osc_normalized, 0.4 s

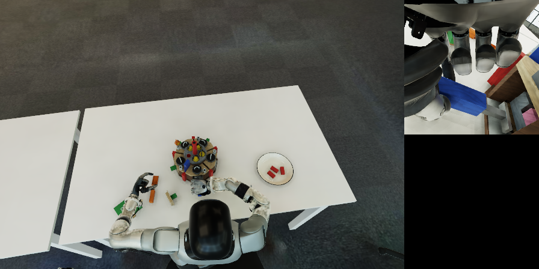R 268 37 31, 32 2 -95, 6 -100 -1, 17, tips -11 -82 134, -12 -111 133, 2 -82 86, 16 -84 82, 28 -86 76. L 297 250 96, 39 -92 -8, 92 39 -4, 51, tips 13 65 138, 10 130 135, 17 82 84, 30 83 78, 44 87 71. Camera -136 10 1121, 56 0 -83, -2 -100 -2

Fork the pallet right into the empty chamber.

[-0.132, -0.013, -0.006, 0.000, 0.000, 0.000, 1.00, 0.000, 0.000, 0.000, 0.000, 0.000, 0.000, 0.000, 0.000, 0.000, 0.000, 0.000, 0.000, 0.000, 0.000, 0.000, 0.000, 0.000, 0.000, 0.000, 0.000, 0.000, -0.40, 0.000, 0.000, 0.000, 0.000, 0.000, 0.000, 0.000, 0.000, 0.000, 0.000, 0.000, 0.000, 0.000, 0.000, 0.000]
